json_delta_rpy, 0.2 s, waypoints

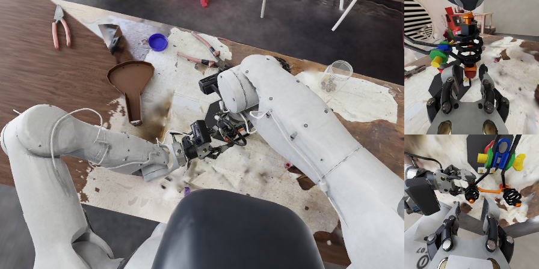R 408 -4 239, 4 3 -100, 63 -78 1, 50. L 412 -1 137, 55 -84 -2, -84 -54 -5, 38. Camera 159 27 868, 31 7 -95, 22 -98 0

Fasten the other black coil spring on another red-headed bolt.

{"right": {"position": {"x": 0.1, "y": -0.1, "z": -0.2}, "grip": 0.42}, "left": {"position": {"x": -8.0, "y": 11.7, "z": 4.2}, "rotation": {"roll": 0.0, "pitch": 0.1, "yaw": 0.0}}}
